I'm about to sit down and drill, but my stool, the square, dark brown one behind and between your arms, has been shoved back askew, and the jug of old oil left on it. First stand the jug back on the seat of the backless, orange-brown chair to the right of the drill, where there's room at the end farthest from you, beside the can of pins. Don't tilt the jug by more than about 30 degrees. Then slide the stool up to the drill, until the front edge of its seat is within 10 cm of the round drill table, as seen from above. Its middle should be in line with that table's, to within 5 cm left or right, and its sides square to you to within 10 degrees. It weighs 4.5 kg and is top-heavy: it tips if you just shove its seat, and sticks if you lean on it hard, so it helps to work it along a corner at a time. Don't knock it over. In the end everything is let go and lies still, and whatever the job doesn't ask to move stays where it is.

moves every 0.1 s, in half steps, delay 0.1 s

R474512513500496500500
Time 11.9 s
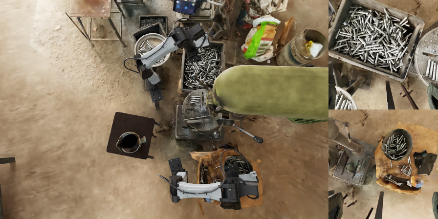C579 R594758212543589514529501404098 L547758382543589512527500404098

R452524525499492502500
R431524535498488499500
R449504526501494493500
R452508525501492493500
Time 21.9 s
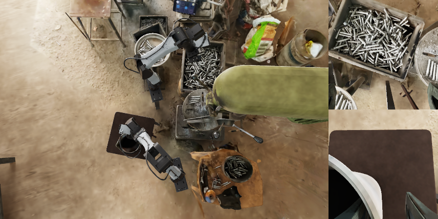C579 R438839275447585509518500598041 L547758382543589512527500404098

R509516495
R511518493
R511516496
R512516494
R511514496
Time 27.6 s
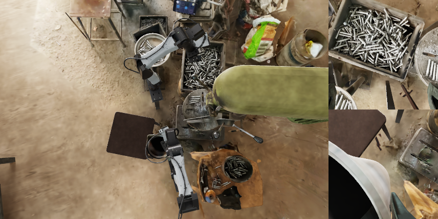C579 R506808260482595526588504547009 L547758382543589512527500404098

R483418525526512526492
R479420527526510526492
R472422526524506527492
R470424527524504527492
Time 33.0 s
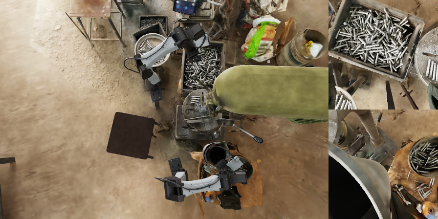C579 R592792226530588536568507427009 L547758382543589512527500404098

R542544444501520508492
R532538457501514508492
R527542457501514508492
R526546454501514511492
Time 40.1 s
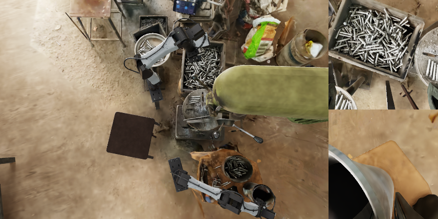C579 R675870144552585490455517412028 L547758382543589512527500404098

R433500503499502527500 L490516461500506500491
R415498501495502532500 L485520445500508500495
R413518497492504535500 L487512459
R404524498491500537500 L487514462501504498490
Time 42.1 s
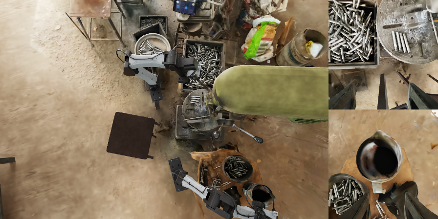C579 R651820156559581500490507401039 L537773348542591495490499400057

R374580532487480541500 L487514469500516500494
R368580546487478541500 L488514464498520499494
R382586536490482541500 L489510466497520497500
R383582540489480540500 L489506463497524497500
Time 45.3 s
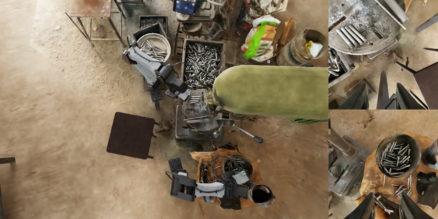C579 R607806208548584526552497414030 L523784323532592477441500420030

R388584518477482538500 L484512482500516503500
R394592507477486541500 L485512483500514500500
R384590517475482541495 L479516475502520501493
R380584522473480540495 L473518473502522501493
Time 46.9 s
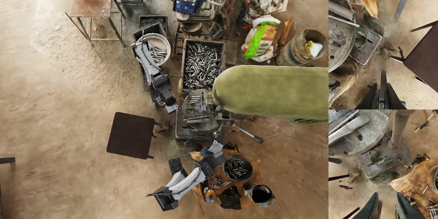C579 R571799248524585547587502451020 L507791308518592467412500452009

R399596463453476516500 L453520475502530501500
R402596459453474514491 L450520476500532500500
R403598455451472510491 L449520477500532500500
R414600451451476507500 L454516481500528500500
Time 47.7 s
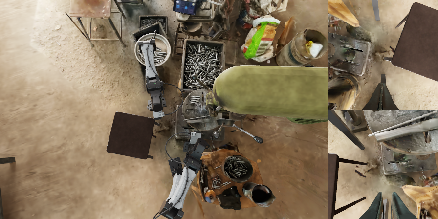C579 R542799260503585552599505485012 L493794300507591460402500482000

R439602448450476488495 L441518484500532500500
R450602447453478485500 L446518485500530500500
R457604445454478481496 L440522485500532500500
R455610441455474479500 L433524485502536501500
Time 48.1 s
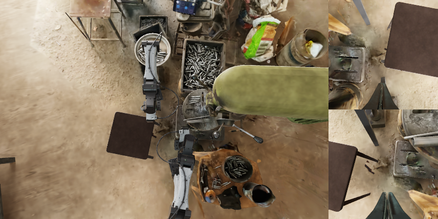C579 R525800264490585551599508507002 L482795296500590457400500501000

R468610438455478476500 L439526490503532500500
R472614429457476473500 L437526493503532500500
R472618423461474471500 L433528495503534500500
R479618421464476468500 L440528495503532500500
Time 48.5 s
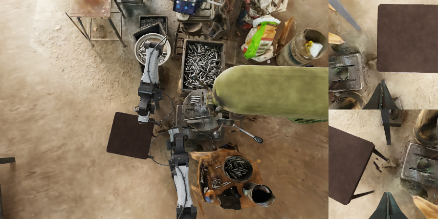C579 R512801264480585549597509523000 L474797294493590457401500516000

R483618419465476467500 L436532500506532499500
R484616421470476463500 L428534501506536499500
R495616424473478463500 L429532502506534499500
R499618425474478462500 L431534506504534498500
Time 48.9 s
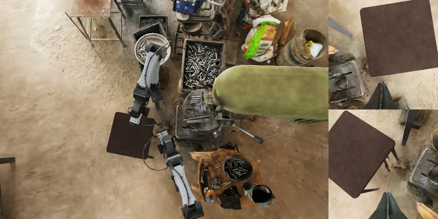C579 R496806259468584543589511545000 L461801291485590460406500535000

R501618429477478458500 L431534509503532500500
R507618431477478456500 L437534511504532498500
R534616442478488454500 L457526512504522498500
R546614449481492454500 L463522511504520498500
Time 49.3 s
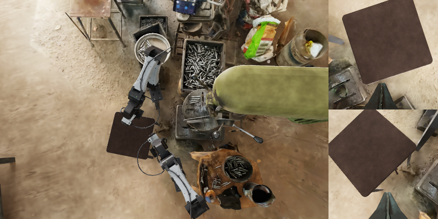C579 R483809254459583538579512560000 L451805291480591463413500549000

R549612452482492452500 L466520511503518500500
R549612449483492451500 L466522511503518500500
R553612453483494451500 L468520511503516500500
R559610458485496452500 L474520513503514500500
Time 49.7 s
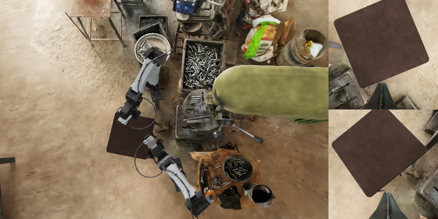C579 R477810252455582535574512566000 L446807292477591464416501555000

R567610461486498450500 L478518511503514500500
R570608461486498450500 L480516512503512500500
R568608463486498450500 L478518511504512498500
R568608463486498450500 L478516511503512500500
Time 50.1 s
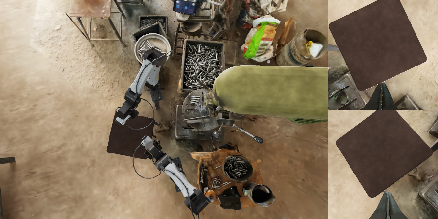C579 R474811251454582533571512570000 L443808292476591465419500558000

R573606464489500450500 L482514509503512500500
R578604467489502450500 L488510508503510500500
R583602470489504450500 L491510508503508500500
R585602471487506449500 L492508507503506500500
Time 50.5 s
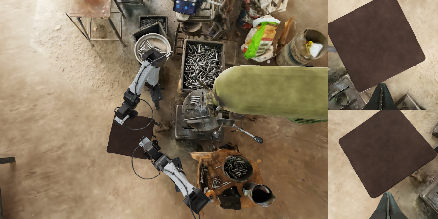C579 R471812250453582532569512572000 L441809292475591467420500560000

R585602471489506450500 L492508507503506500500
R585602471489504450500 L492508507502506501500
R578586476491504457500 L493506505
R558556488498502468500 L496506505
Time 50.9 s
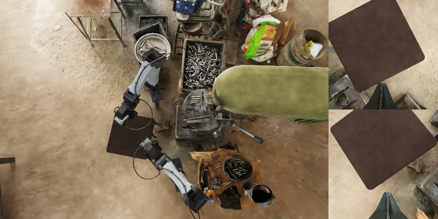C579 R476820247461588527570509570000 L440810293475591467421500561000

R538528500505502478500 L499504504
R526514506504504485500
R516508505505504491500
R509504502
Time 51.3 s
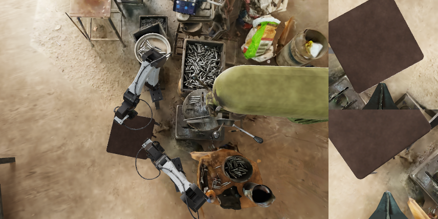C579 R481824246471592528571502570000 L440810293474591468422499562000

R504502501
hold
hold
hold
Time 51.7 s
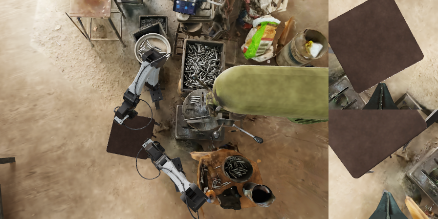C579 R482825246473592529572499569000 L440810293474591468422499562000

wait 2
R484522485499490494500
R471546472500482487500
R469562465498480480500
R475566464499482479500
R474564469502484478500
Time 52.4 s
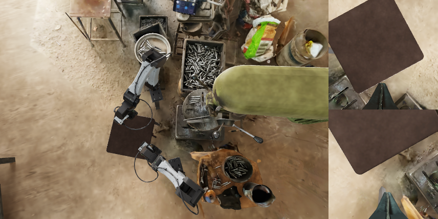C579 R477832241476594525562496578000 L440810293474591468422499562000

R475562470502486478500
R474564472503486477500
R467562474503484480500
R459554477507484482500
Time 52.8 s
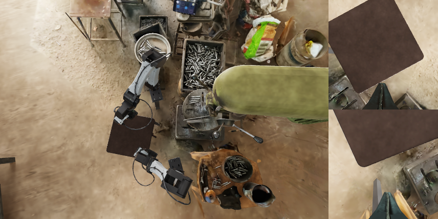C579 R474844233486597521550489586000 L440810293474591468422499562000

R449550480507484485500
R447552480506484487500
R448554481506484487500
R448556479506482487500
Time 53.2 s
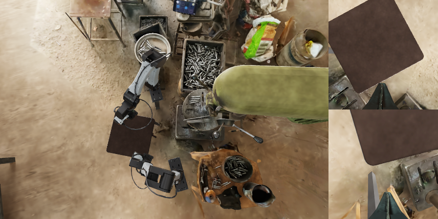C579 R468855227495598520536483592000 L440810293474591468422499562000

R445558476506482487500
R448558476506482487500
R455564482506484489500
R463572488505488491500
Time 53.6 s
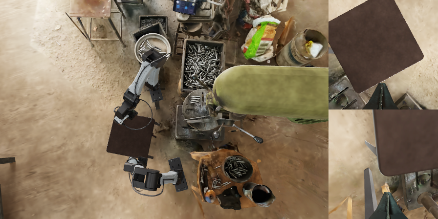C579 R462866222503598521522479595000 L440810293474591468422499562000

R469574493505490491500
R474552497504492495500
R479542504
R481540508
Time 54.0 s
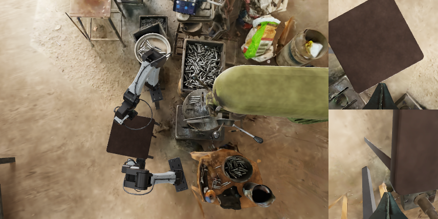C579 R459877220507597522516477596000 L440810293474591468422499562000

R488542508
R494538508
R490530510
R487526510
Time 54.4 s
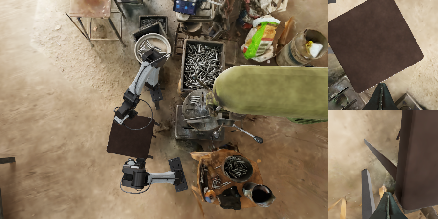C579 R459883220507597522515477596000 L440810293474591468422499562000

R487524510
R490522510
R490522510
R490522510
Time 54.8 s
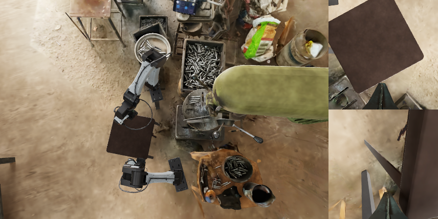C579 R459885220506597522515477596000 L440810293474591468422499562000

R490516510
R490510510
R488508508
R488506508
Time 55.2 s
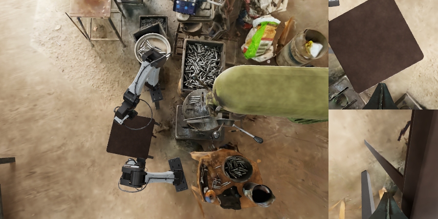C579 R459887220506597522515477596000 L440810293474591468422499562000

R491506508
R491506508
R492506507
R496504505
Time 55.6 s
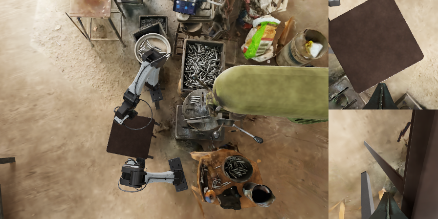C579 R458888220506597523514476596000 L440810293474591468422499562000

R499502504
hold
hold
hold
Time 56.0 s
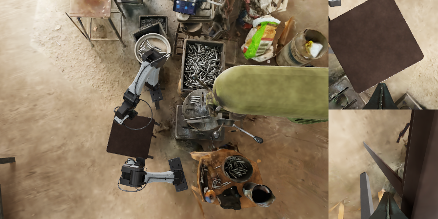C579 R457888221506597523514476596000 L440810293474591468422499562000

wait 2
R501500506
R502504514
R505508519
R507510521
R509510520503500497500
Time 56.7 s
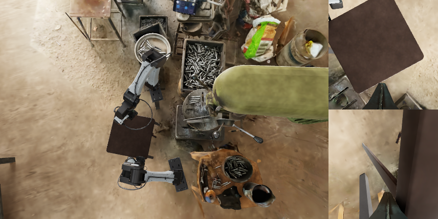C579 R457889223505597523515476596000 L440810293474591468422499562000

R509506520505500497500
R515502530509502495500
R520502539516502493500
R525498548520504491500
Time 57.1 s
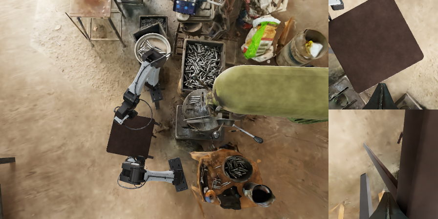C579 R457890223505598521515478596000 L440810293474591468422499562000

R531494561527504489500
R536488570533506488500
R543482581538508484500
R548478584538504484500
R551474587537502486500
R560470592537500486500
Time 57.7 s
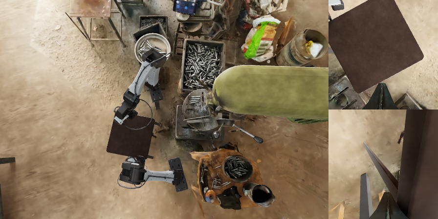C579 R458890224505598521515478596000 L440810293474591468422499562000

R561468593537496486500
R559468593537492486500
R552464595536492490500
R547462594536492490500
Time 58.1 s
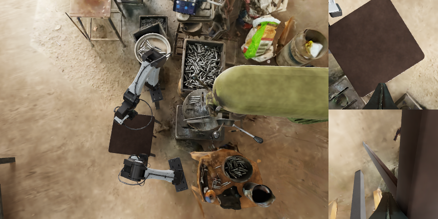C579 R464891228505597523511477597000 L440810293474591468422499562000

R543466593536492490500
R532466588535494492500
R523466580533498494500
R520464578533500494500
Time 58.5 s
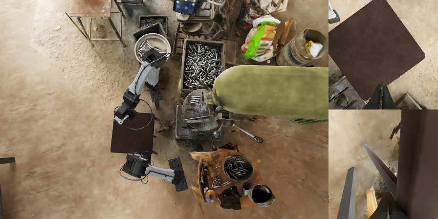C579 R469890232505597524504476597000 L440810293474591468422499562000

R515464577532500495500
R515464577532500495500
R515464577532500495500
R513464577534500496500
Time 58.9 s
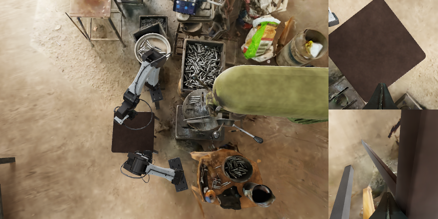C579 R471890234504597524501476597000 L440810293474591468422499562000

R508464573532502498500
R505462568532504498500
R501460562531506497500
R500460561531506497500
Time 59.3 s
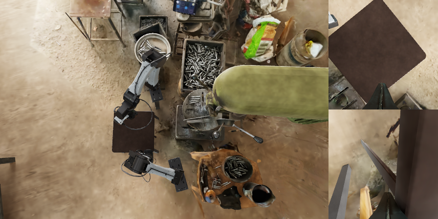C579 R473890236504597525499475597000 L440810293474591468422499562000

R500500500500500500500
hold
hold
R499498504
R499498504
R499498504
R499498504
R499498504
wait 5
R489470488487500500500
R479440475472500500500
R439410480468500508500
R396398486468498521500
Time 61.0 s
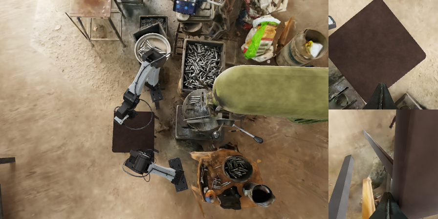C579 R475885235512597519499481598000 L440810293474591468422499562000

R378430492477498525500
R383462493481498523500
R396486489483498517500
R432496479486498512500
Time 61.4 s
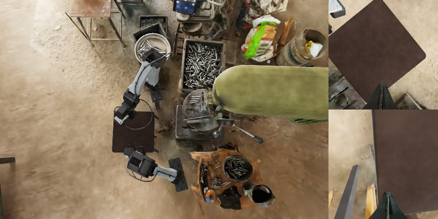C579 R458874239503599514501486599000 L440810293474591468422499562000

R438506476485498509500
R439512471483498505500
R419512476484498507500
R437508473485500509500
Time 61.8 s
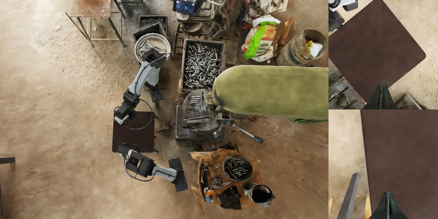C579 R447873242500599513501487599000 L440810293474591468422499562000

R439508471485500509500
R437512470485500506500
R418514475485498509500
R437512470487498507500
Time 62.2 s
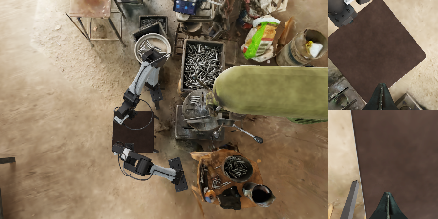C579 R436873245496599513501487599000 L440810293474591468422499562000

R437510470485498506500
R433512469483498505500
R415514475485498509500
R437512470485500509500
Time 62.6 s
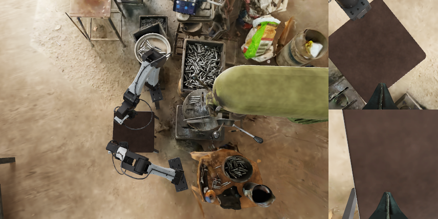C579 R425873248494599513501487599000 L440810293474591468422499562000

R437512467485500509500
R431514468485498506500
R414516472485498509500
R438514466485498506500
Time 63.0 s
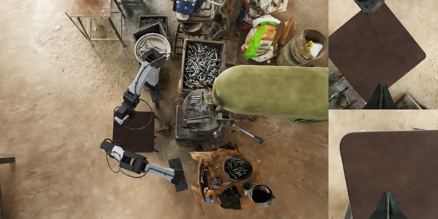C579 R414873250490599514502486599000 L440810293474591468422499562000

R438514466484498507500
R429516466484498507500
R411518470485498509500
R438516463485498506500
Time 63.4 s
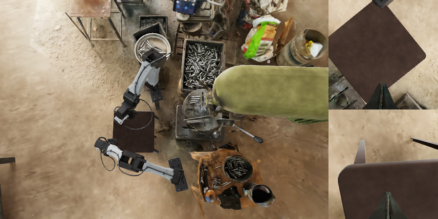C579 R403873253487598513502487599000 L440810293474591468422499562000

R442536461485496509500
R443552462485496509500
R444566461485496509500
R469572455485496506500
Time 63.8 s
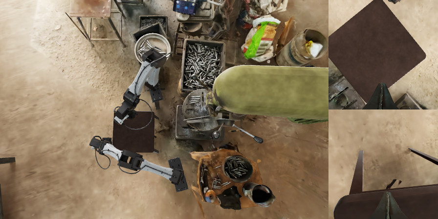C579 R392876255483597514503486599000 L440810293474591468422499562000

R483564451486496504500
R488554452486496504500
R485544452487496507500
R484538453487496507500
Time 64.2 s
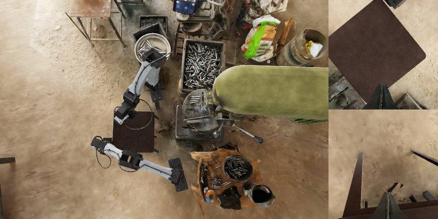C579 R391885255482597514502486599000 L440810293474591468422499562000

R490536451486496504500
R493538451486496502500
R493538451485496503500
R490536451486496504500
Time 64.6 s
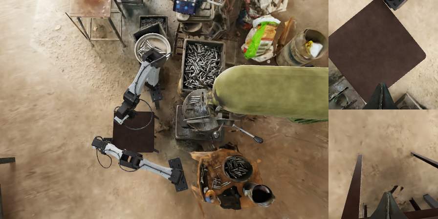C579 R391888255480597514503486599000 L440810293474591468422499562000

R490536451486496504500
R493530451486496502500
R493526451486496502500
R490518451486496502500
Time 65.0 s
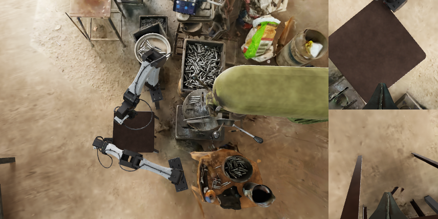C579 R391890255480597515503486599000 L440810293474591468422499562000

R490514451485496503500
R490516451486496502500
R493518451486496502500
R495516458488498503500
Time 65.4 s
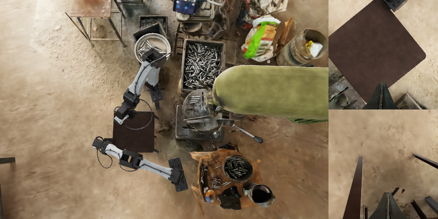C579 R390891254479597513502487599000 L440810293474591468422499562000

R500512472492498501500
R504508488493500499500
R510508498
R510508500
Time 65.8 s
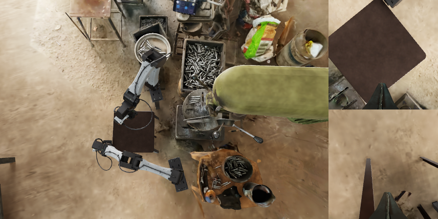C579 R388892249477597509501491600000 L440810293474591468422499562000

R507506503
R507504503
R506504502
R506504499
R504504501
